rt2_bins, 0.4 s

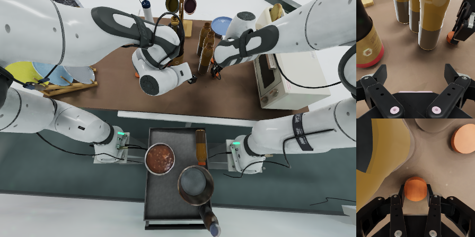R 423 -207 26, 1 7 -100, 71 -71 -4, 41. L 341 -25 123, 68 -37 -63, -47 -88 0, 88. Camera -119 -9 702, 32 2 -95, 7 -100 0

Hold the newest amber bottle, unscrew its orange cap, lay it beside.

0 128 128 129 128 128 128 253 128 128 128 128 127 128 0
